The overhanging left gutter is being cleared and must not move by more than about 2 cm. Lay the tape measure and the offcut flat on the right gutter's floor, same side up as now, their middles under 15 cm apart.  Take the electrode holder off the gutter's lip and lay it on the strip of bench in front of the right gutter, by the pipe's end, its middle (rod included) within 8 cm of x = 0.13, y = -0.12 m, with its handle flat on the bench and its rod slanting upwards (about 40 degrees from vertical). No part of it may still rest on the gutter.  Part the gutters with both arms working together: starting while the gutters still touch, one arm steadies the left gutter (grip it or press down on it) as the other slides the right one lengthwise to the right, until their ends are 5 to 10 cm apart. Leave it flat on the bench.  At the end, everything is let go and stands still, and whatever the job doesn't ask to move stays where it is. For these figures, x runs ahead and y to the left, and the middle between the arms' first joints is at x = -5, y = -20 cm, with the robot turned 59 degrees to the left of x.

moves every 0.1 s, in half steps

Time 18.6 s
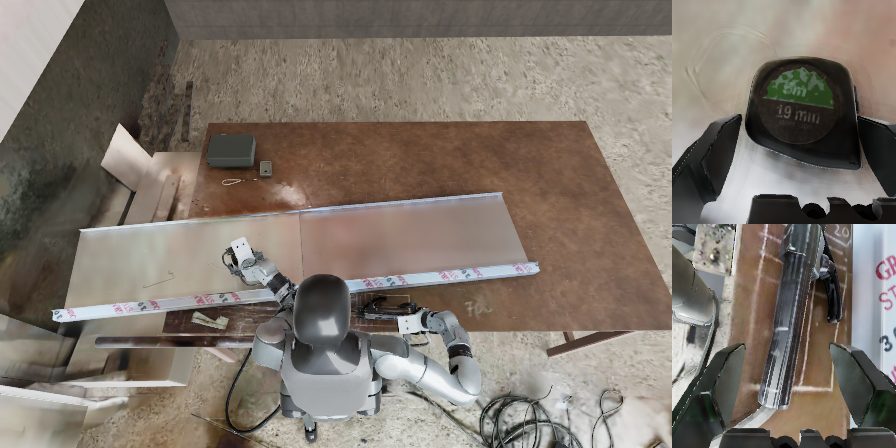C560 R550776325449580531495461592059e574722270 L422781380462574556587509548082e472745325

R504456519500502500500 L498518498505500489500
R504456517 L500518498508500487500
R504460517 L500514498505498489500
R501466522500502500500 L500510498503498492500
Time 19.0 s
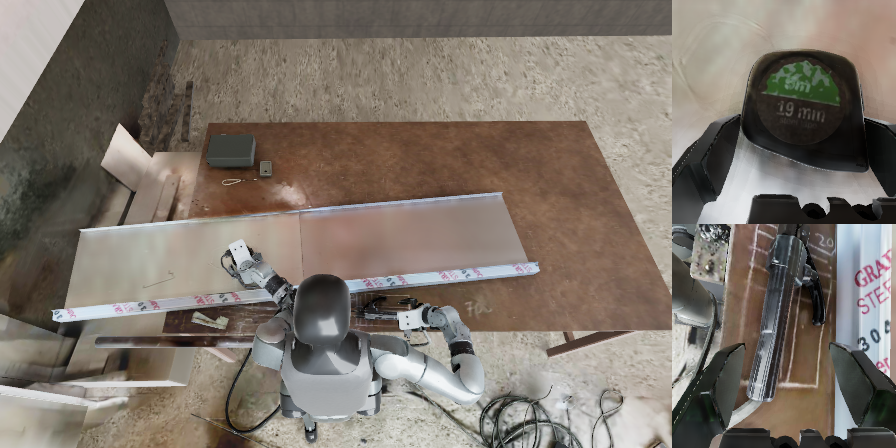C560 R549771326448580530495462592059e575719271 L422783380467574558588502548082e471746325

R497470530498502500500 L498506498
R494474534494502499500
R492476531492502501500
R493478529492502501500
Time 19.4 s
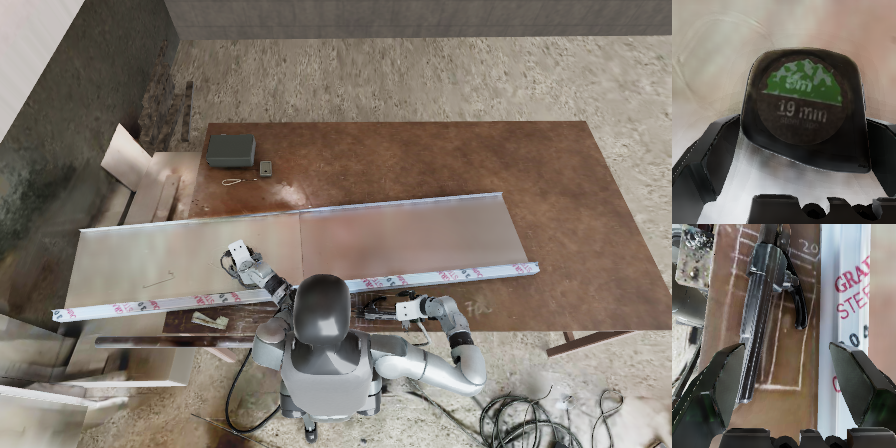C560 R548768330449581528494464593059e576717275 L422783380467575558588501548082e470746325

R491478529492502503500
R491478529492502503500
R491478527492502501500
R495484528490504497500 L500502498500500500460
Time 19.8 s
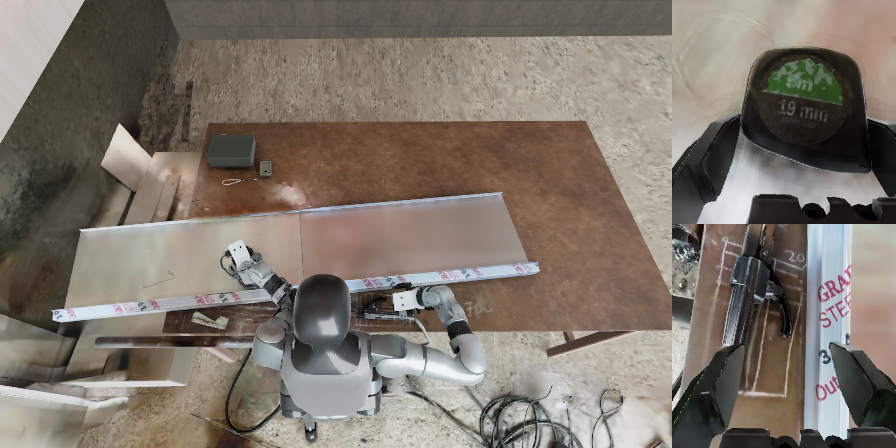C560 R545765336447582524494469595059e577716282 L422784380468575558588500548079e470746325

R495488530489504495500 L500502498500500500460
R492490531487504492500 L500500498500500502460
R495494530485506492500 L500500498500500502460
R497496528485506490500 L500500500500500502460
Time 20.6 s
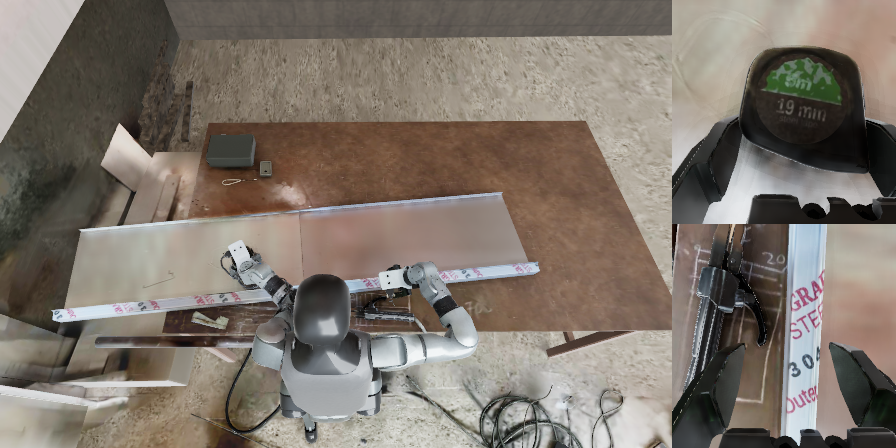C560 R539764346457590511492484598059e576718298 L422784380467574558588500548077e470746325

R509512523484508478500
R512516519486508478500
R512518521486508480500
R509518527486508478500e480498548
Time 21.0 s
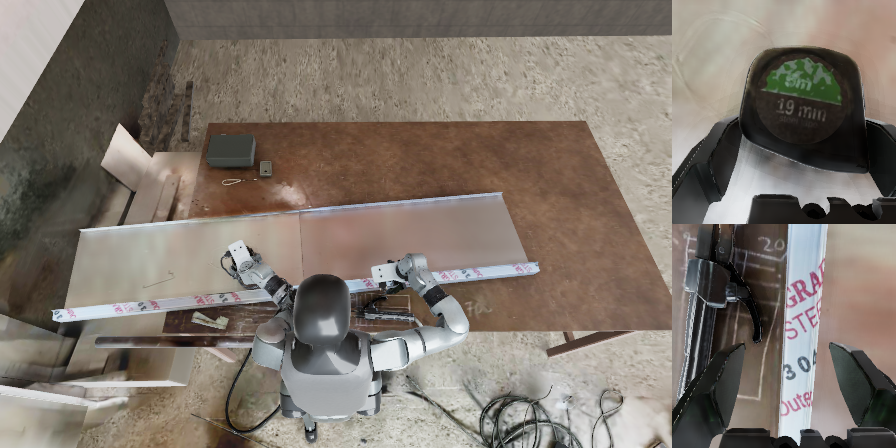C560 R538767350467594503491494599059e573721306 L422783380467574558588501548077e470746325

R511518527488508479500e481492546
R514512518492508485500
R511514509495508493500
R511512509500506496500
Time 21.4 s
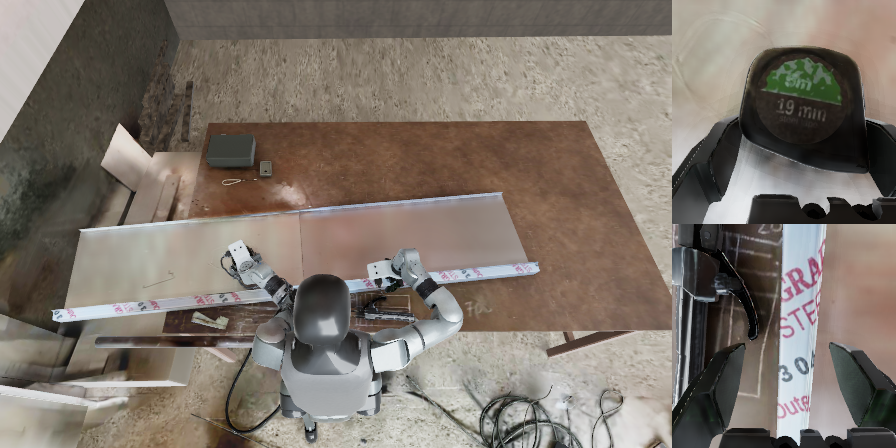C560 R539772351475597497493501600059e570721311 L422783380467574559588501548077e470746325

R509510513
R508510515e499490506
R506508515e499488508
R505506511
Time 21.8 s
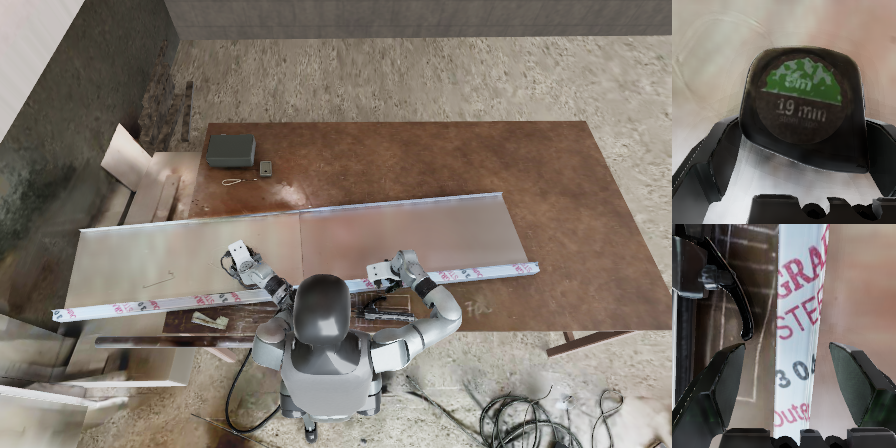C560 R539775352477597498493500600059e570721312 L422783380467574559588501548077e470746325

R503504508500504500500
R503500512
R503500512
R506498515504504500500
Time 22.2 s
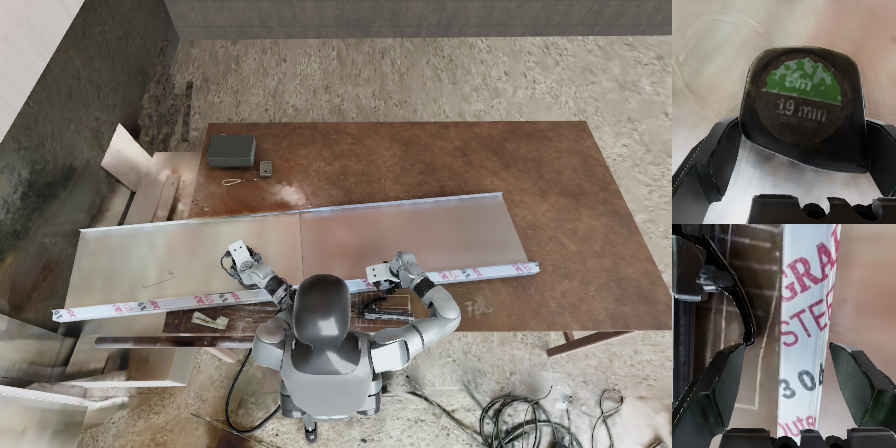C560 R539778351477597496493502600059e569722312 L422783380467574559588501548077e470746325

R504496517506504501500
R506498515504504500500
R506498515
R507498513
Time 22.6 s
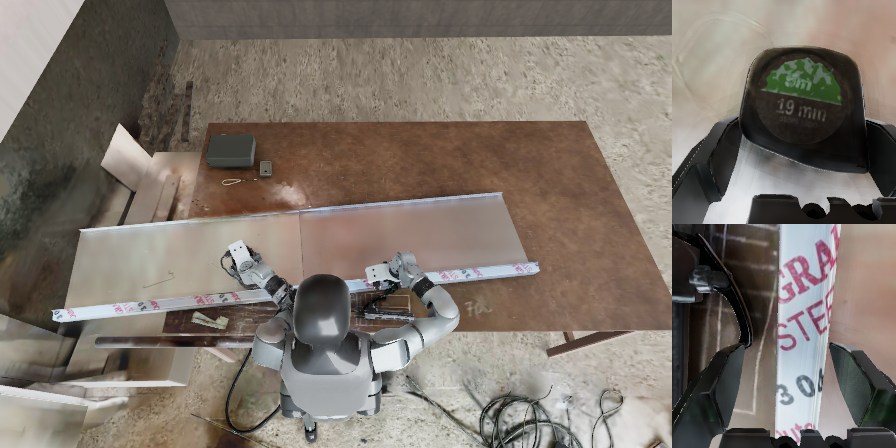C560 R539779351477597496493502600059e569723313 L422783380467574559588501548077e470746325

R507498513504504498500e500490504
R507498513504504498500e500490504
R507498513
R505496513504506502500
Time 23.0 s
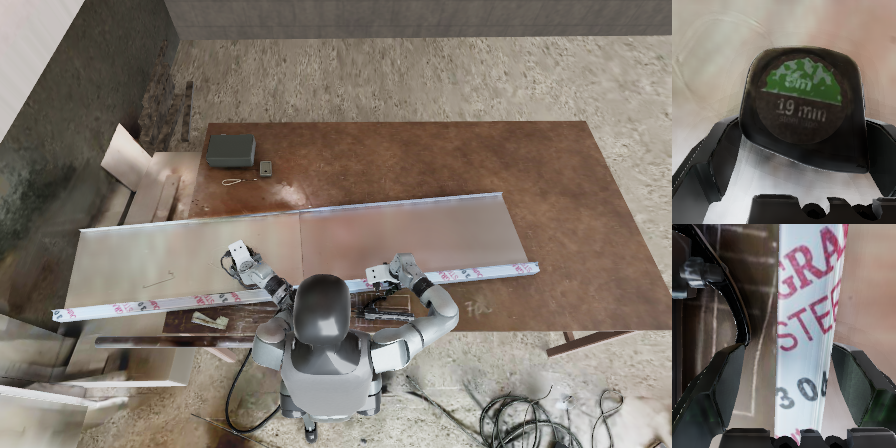C560 R539781351479598497493502600059e568722313 L422783380467574559588501548077e470746325

R502494514504504502500
R502496514
R503496512
R505492513504504500500
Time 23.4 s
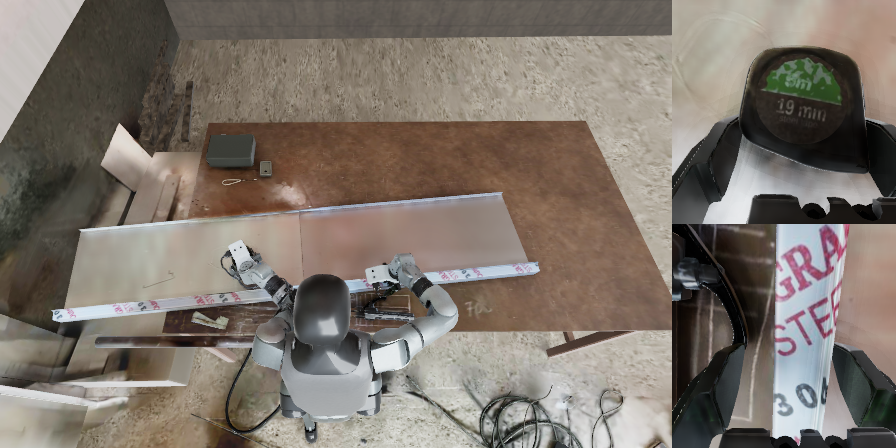C560 R539782352478598496493502600059e568723314 L422783380467574559588501548077e470746325

R505490513
R503488512
R503488512504504502500
R503488512
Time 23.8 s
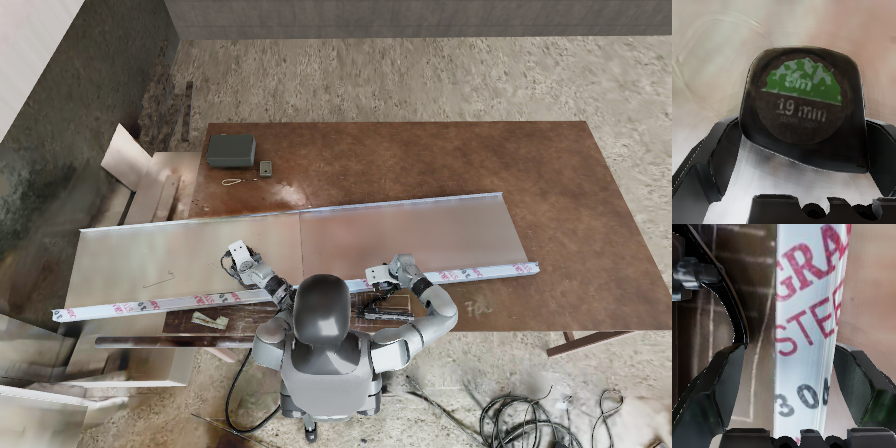C560 R539782351478598496493502600059e568723314 L422783380467574559588501548077e470746325

R503488512
R503492508
R501494506
R502496504
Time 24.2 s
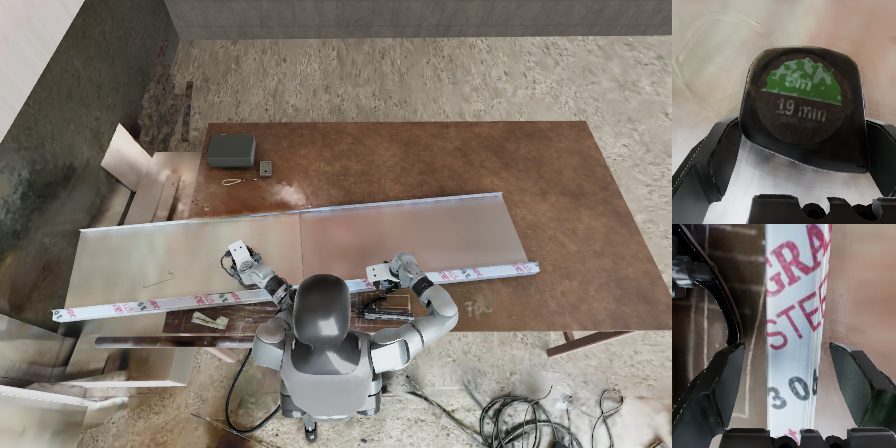C560 R540781353478597498494500600059e568723313 L422783380467574559588501548077e470746325

hold
hold
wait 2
L505456507500504500490
L511410513500508500490
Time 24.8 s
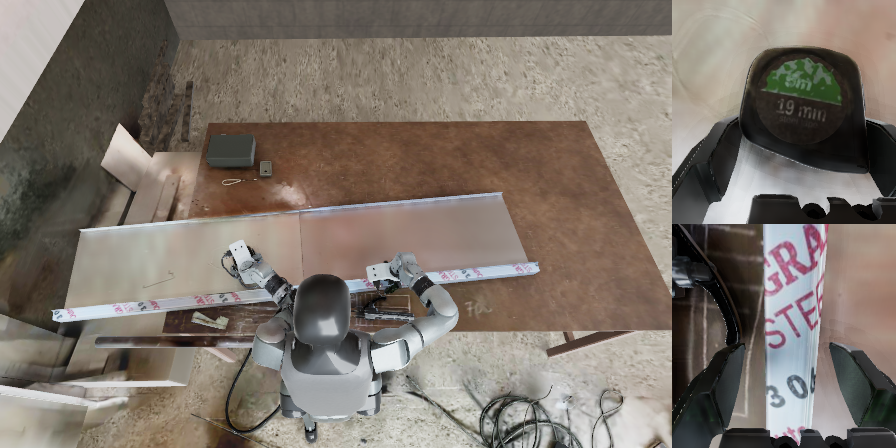C560 R539781353477597498495500600059e568723314 L424782380470576558589499546077e470745325

L520406537504520504490
L524426557507530509490
L526466549505528507490
L532476556505532507490
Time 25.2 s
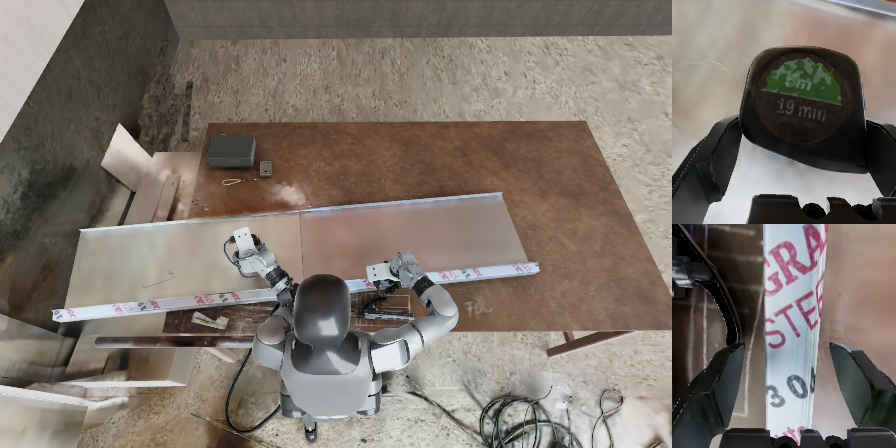C560 R540781353477597498495500600059e568723314 L429773386478575562594499534077e469742328

L535476564507536507490
L528476558507532505490
L537478559508534503490
L545478562509538505490
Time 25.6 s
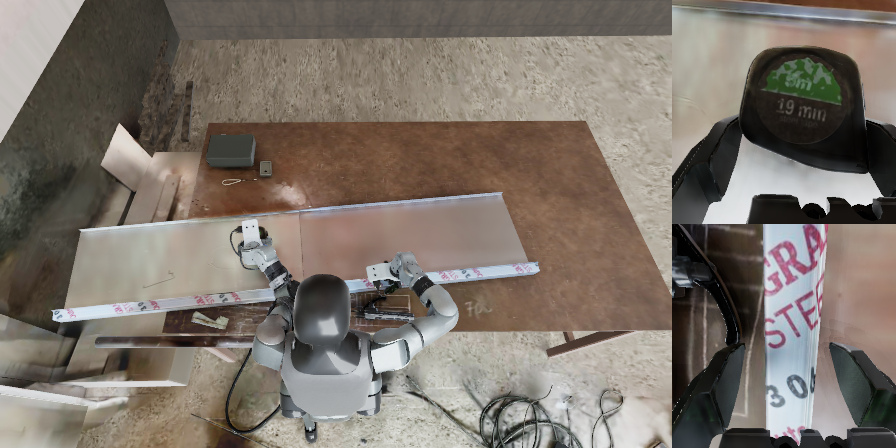C560 R540781353477597498495500600059e568723314 L436773395490575565599501514077e467740330

L538478555509530505490
L547478550510532503490
L555478547508536503490
L544478539508530503490
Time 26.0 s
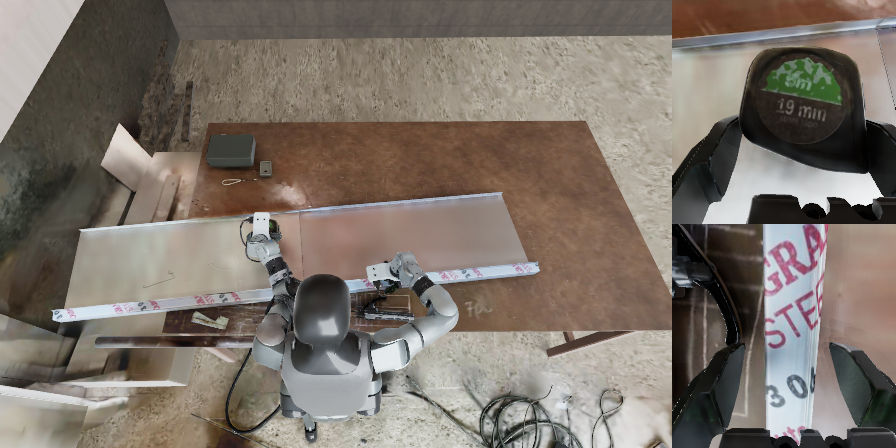C560 R540781353477597498495500600059e568723314 L444773400501574567600501497077e466738332

L553478532508532503490
L563480527508534501490
L557478527508530501490
L566480520508530501490
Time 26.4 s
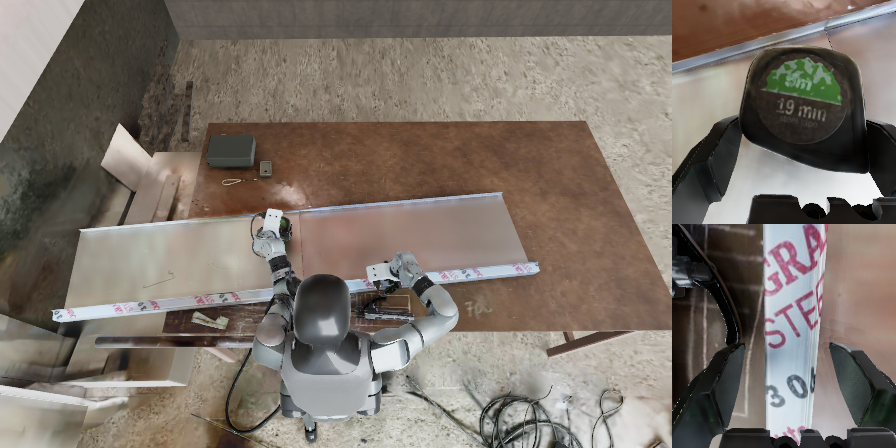C560 R540781353477597498495500600059e568723314 L454773403514574565598501478077e466737332

L571480514508532501490
L571480512508532501490
L566484506506530503490
L573488498504530502490
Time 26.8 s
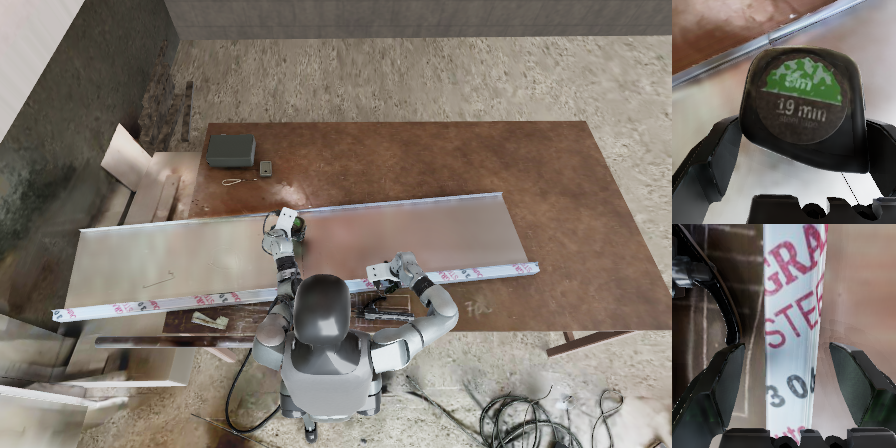C560 R540781353477597498495500600059e568723314 L469773403528574562591500459077e469737332

L579488495504532502490
L548486500504520502490
L544486499506518503490
L557490495504522500490
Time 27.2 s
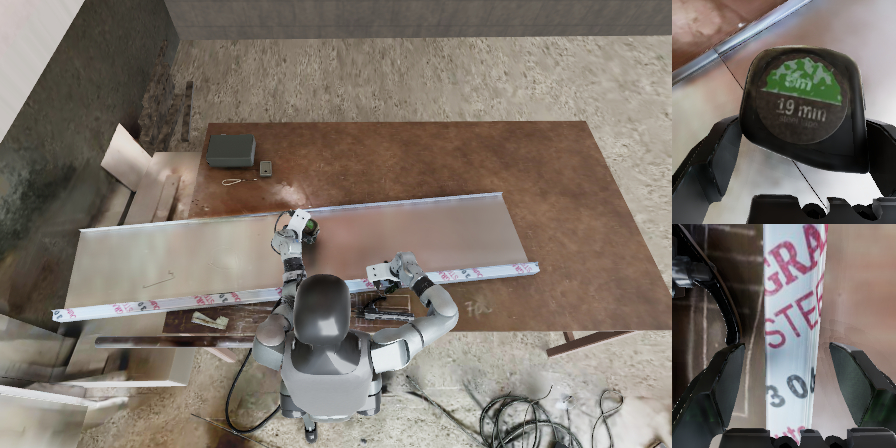C560 R540781353477597498495500600059e568723314 L480773400536574556584500446077e472738330

L575490493506528501490
L557488497504522500490
L555490496504520502490
L561494493504522500490
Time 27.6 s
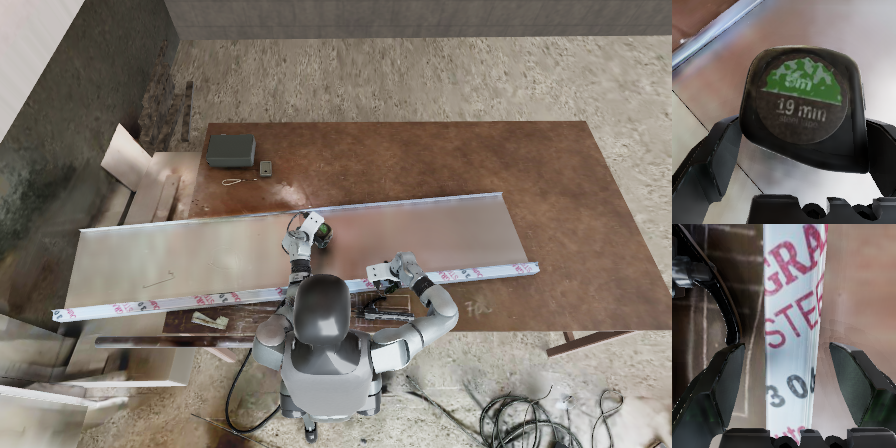C560 R540781353477597498495500600059e568723314 L490775397543575550577498437077e475738329

L571490494506526501490
L559486499506522499490
L536500504506514499490
L521512508508508499490
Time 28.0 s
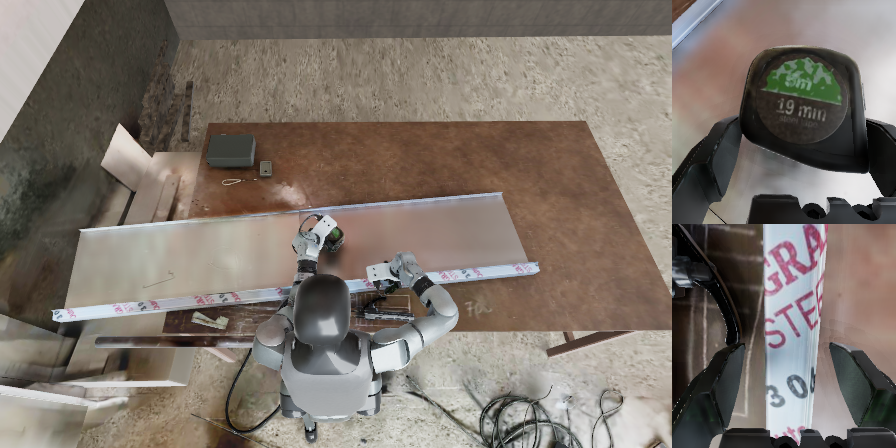C560 R540781353477597498495500600059e568723314 L501777394549576543568498426077e477737329

L517518510506506499490
L509516509506502497490
L507512509
L509502511506502497490
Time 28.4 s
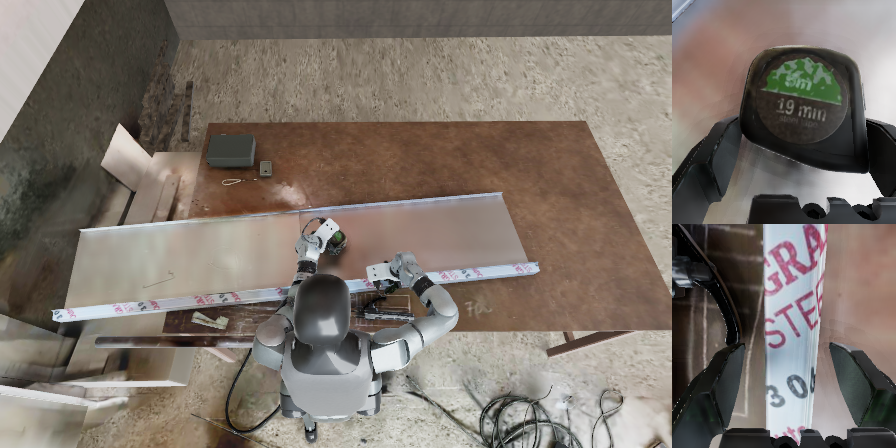C560 R540781353477597498495500600059e568723314 L503782393550576543566499425077e476737329

L507502509
L505498511504502496490
L505502507
L505504505
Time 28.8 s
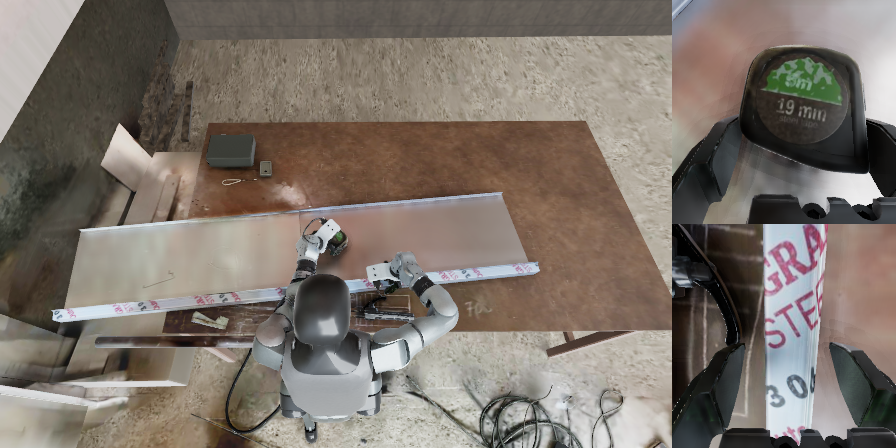C560 R540781353477597498495500600059e568723314 L503783394551575543565500424077e475736330

L506508503
L504508500
L502508498
L498508498
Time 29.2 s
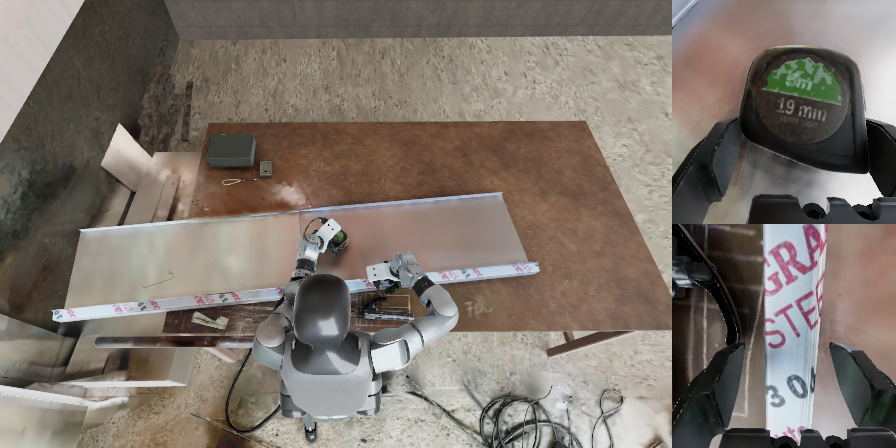C560 R540781353477597498495500600059e568723314 L504783395551574544564501423077e474736331

L498508498
L498506498
L498506498
L496508498
L496508498
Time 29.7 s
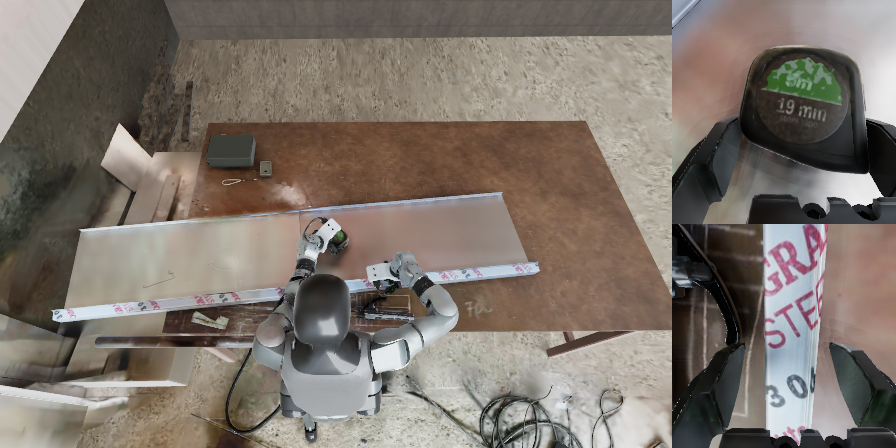C560 R540781353477597498495500600059e568723314 L504783395552574544564500424077e474736331

L498508496
L498506496
L496506498
L494506497
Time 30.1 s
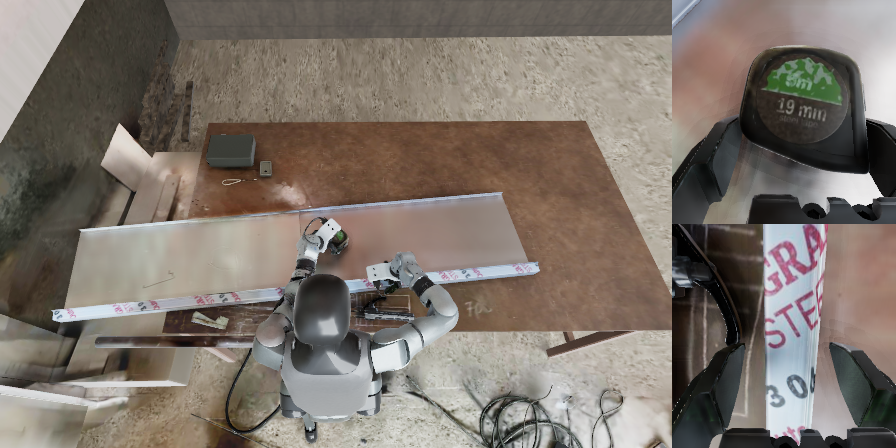C560 R540781353477597498495500600059e568723314 L504783395552573544565500424077e474736331

L496508496
L496506498
L498502500
L502500500500500500490
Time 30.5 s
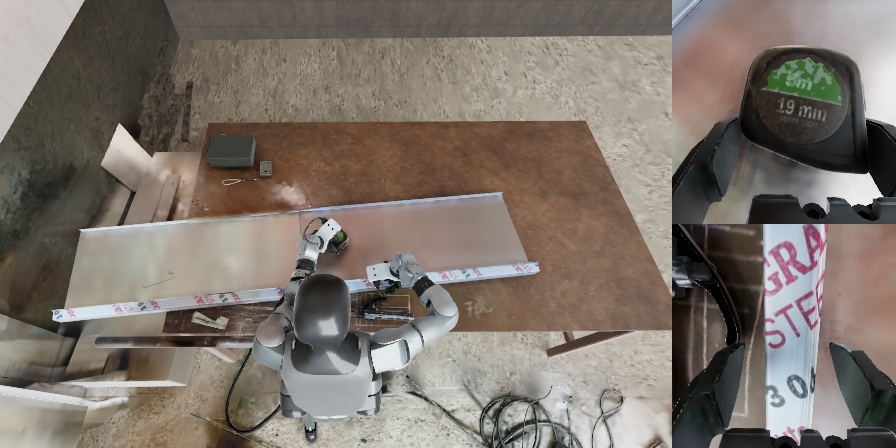C560 R540781353477597498495500600059e568723314 L504783395551573544565500424077e474736331

L502498500500500500514
L500498500500500500506
L500500500500500500505
L501492506
